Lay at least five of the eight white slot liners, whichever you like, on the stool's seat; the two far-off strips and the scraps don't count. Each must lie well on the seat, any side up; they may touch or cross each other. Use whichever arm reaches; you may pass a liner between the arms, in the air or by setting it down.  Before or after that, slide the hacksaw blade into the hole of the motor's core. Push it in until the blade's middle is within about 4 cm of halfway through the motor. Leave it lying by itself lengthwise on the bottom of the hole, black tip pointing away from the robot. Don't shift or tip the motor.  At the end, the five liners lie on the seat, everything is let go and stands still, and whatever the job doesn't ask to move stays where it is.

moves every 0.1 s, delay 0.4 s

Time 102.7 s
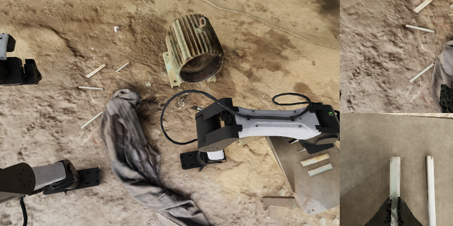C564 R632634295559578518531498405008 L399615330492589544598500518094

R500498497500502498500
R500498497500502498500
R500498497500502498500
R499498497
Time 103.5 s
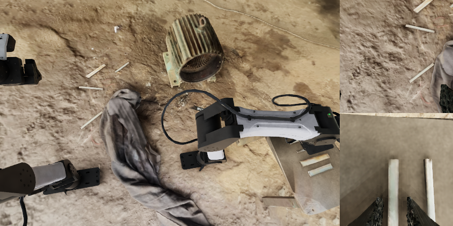C564 R633635295560578518530499405025 L399615330492589544598500518094

R499498499
R499498499
hold
hold
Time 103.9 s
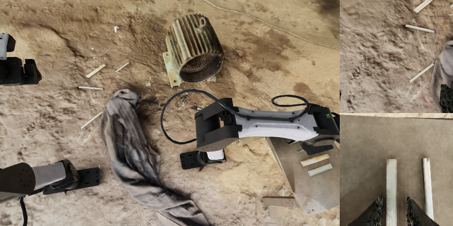C564 R633635294561577518529499404025 L399615330492589544598500518094

hold
hold
hold
hold
R500491500
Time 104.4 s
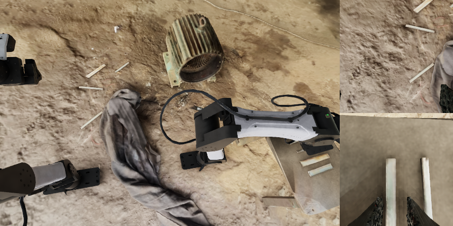C564 R633634294562577517529499404025 L399615330492589544598500518094

R499482500
R494476507499497499500
R489474514499494499500
R479480521498490501500
R470481527497487502500
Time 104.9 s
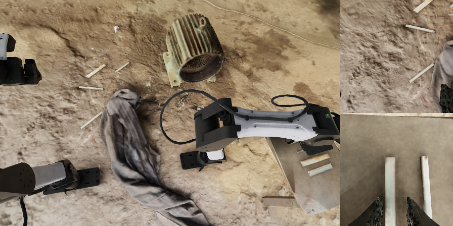C564 R632634294561577517528498404025 L399615330492589544598500518094

R467479528496486501500
R464482528496485501511
R463487527495484502511
R462491526495484504506
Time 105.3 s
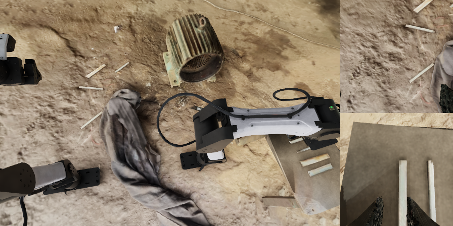C564 R629627298561577520534498406025 L399615330492589544598500518094

R461494525494483504500
R461497523495483504500
R459500522495482505507
R459501521495482505507
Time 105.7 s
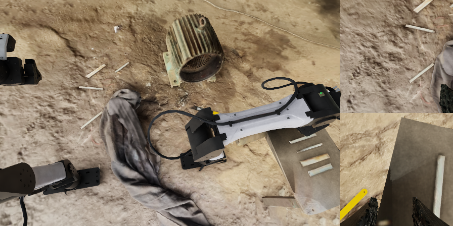C564 R619622309556578528549496413036 L399615330492589544598500518094

R459503521495482506500
R459504520496483506500
R460506518496483507500
R460507517497483507500
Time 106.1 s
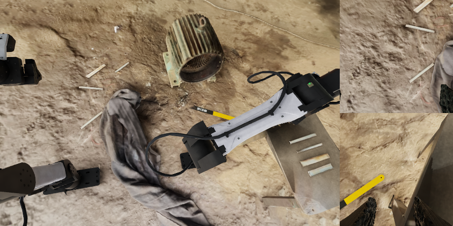C564 R608622317548581534563495423039 L399615330492589544598500518094

R459508516497483507500
R458510516497483508500
R457513516496483508500
R458516515495483509500
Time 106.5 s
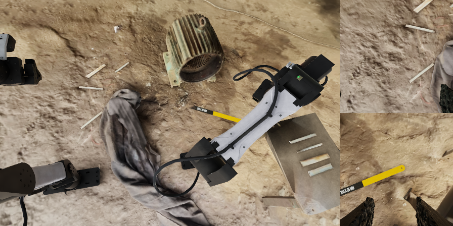C564 R595624325535585539579496439042 L399615330492589544598500518094

R457519515494483510500
R457520514494483510500
R456520515494483510500
R456521517494483510500
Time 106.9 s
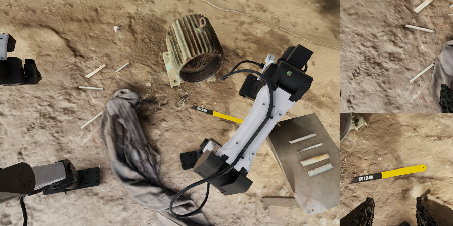C564 R583625332522587544590499457042 L399615330492589544598500518094

R456520518494483510500
R456519520495483509500
R455517522496483509500
R454516523497483508500
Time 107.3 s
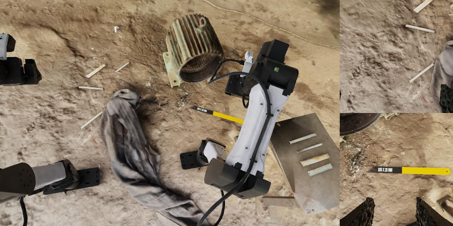C564 R568629337506590544598504479042 L399615330492589544598500518094

R454516523497483508500
R453516523498483507500
R453516522498484507500
R452517521498484507500
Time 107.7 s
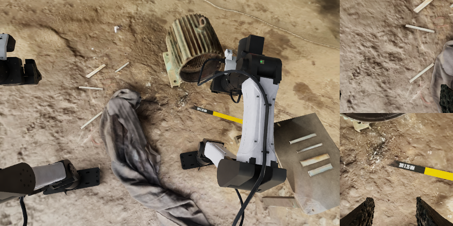C564 R557633341494592539600508495042 L399615330492589544598500518094

R452517520498484506500
R452517520498484506500
R451517519498484506500
R451516519499484506500
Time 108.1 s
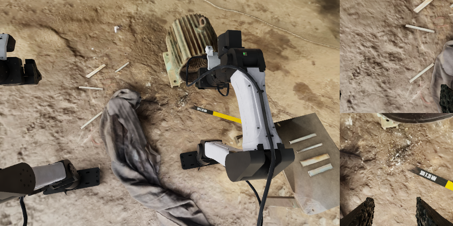C564 R543636347483592535598513514042 L399615330492589544598500518094

R450515519500483505500
R449514519501483505500
R448512519502483505500
R447509520504482506500
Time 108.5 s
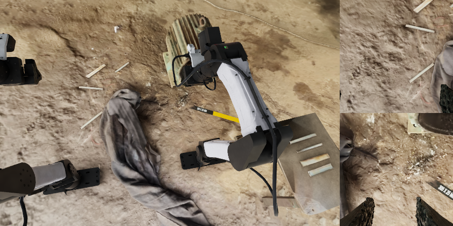C564 R529641352474592529593516532042 L399615330492589544598500518094

R446507520505482506500
R446508520505482506500
R446509519505482506500
R446510518505482506500
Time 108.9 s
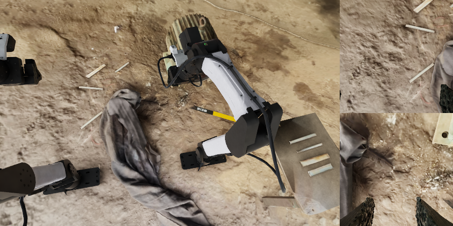C564 R516647356469592522587518545042 L399615330492589544598500518094

R445511517505481506500
R444511516505481506500
R444512515505481506500
R445513514506481506500
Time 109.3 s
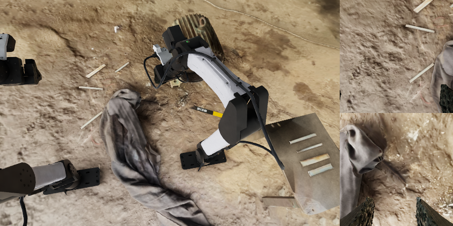C564 R502651361464591520579519558042 L399615330492589544598500518094

R445514513506481506500
R445515512506481506500
R444516511506481507500
R444517510506481507500
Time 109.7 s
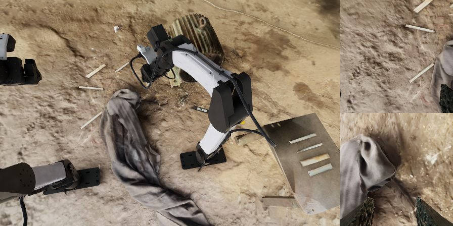C564 R489655365459590517569518571042 L399615330492589544598500518094

R444518509506482507500
R443518508506482507500
R444519507506482507500
R445521505506481507500
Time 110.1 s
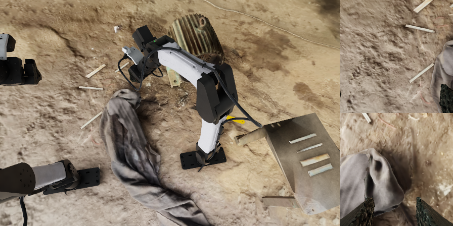C564 R477659368455588515558516580042 L399615330492589544598500518094

R446523504507481507500
R446525503507481507500
R446527502507482507500
R447528501506482507500
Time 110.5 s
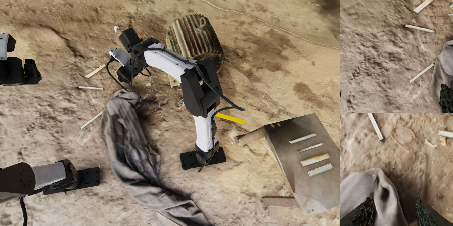C564 R463665371450586513546513588042 L399615330492589544598500518094

R448529500506482507500
R452530499506483507500
R458529498505485507500
R464526497504486506500
